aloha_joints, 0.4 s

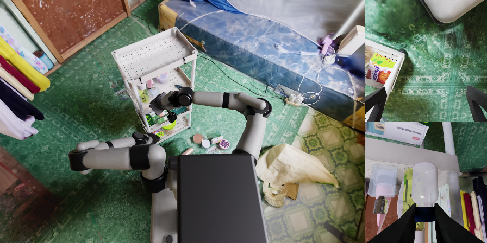R joints -88 25 -69 -114 -65 -34 -38, 374 189 650, 45 53 -72, -77 64 0, 20. L joints -57 82 -94 -129 -33 14 -51, 245 241 358, 1 3 -100, -83 55 1, 89. Camera -161 43 1494, 46 0 -89, 0 -100 0
[-1.003, 1.423, -1.647, -2.243, -0.572, 0.246, -0.883, 0.99, -1.541, 0.440, -1.210, -1.989, -1.132, -0.599, -0.664, 0.23]

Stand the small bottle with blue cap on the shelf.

[-1.003, 1.423, -1.647, -2.243, -0.572, 0.246, -0.883, 0.99, -1.513, 0.286, -1.177, -1.771, -1.201, -0.656, -0.591, 0.00]
